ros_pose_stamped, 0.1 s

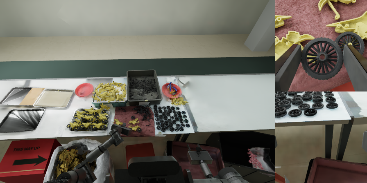R 368 -422 77, 93 -1 -37, -3 -100 -3, 80. L 558 123 54, 54 -24 -81, -40 -92 1, 39. Camera -98 61 1214, 69 -4 -72, -5 -100 1
right_pose: {position: {x: 0.3683, y: -0.4224, z: 0.0768}, orientation: {x: -0.827, y: 0.020, z: -0.561, w: 0.006}}
right_gripper: {position: 0.0798}
left_pose: {position: {x: 0.5584, y: 0.1234, z: 0.0541}, orientation: {x: 0.931, y: -0.192, z: 0.301, w: 0.068}}
left_gripper: {position: 0.0389}

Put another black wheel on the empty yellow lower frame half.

right_pose: {position: {x: 0.3683, y: -0.4223, z: 0.0768}, orientation: {x: -0.827, y: 0.020, z: -0.562, w: 0.007}}
left_pose: {position: {x: 0.5574, y: 0.1278, z: 0.0448}, orientation: {x: 0.921, y: -0.237, z: 0.299, w: 0.082}}
left_gripper: {position: 0.0342}
